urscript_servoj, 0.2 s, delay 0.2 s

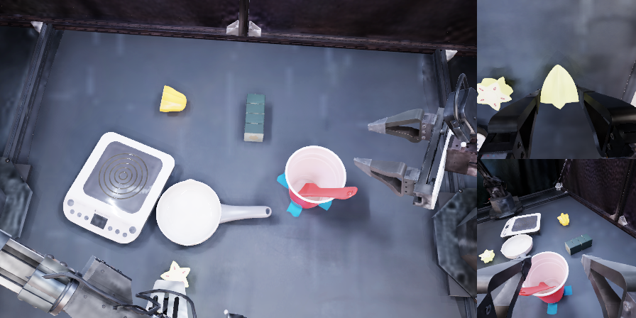R joints -20 -52 70 -1 3 10, 95 -200 202, 32 88 -37, 91 -39 -14, 61. L joints -24 23 6 -1 61 -26, -185 81 38, 0 1 -100, -100 0 0, 46. Camera -173 -16 761, 38 1 -92, 6 -100 2
servoj([-0.3508, -0.9132, 1.2198, -0.0101, 0.0609, 0.1693]) # right
rq_move(0) # right
servoj([-0.4235, 0.3972, 0.0975, -0.0126, 1.0713, -0.4463]) # left
rq_move(62) # left

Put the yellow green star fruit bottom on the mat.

servoj([-0.4327, 0.4091, 0.1016, -0.0134, 1.0635, -0.4459]) # left
rq_move(251) # left
